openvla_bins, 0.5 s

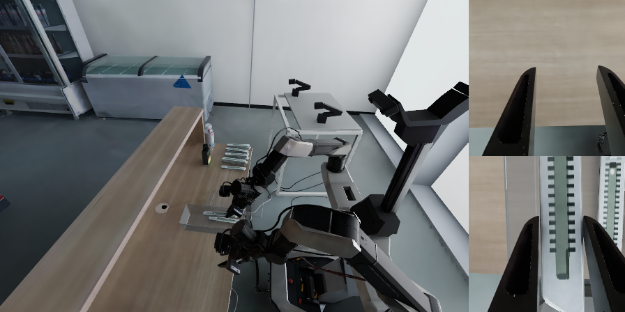R -28 248 899, -61 65 44, 13 -47 87, 23. L -44 356 721, -70 47 53, 17 -62 77, 33. Camera 864, 0 -78 -62

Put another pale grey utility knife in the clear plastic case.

126 139 123 126 130 127 0 128 128 128 128 128 128 81
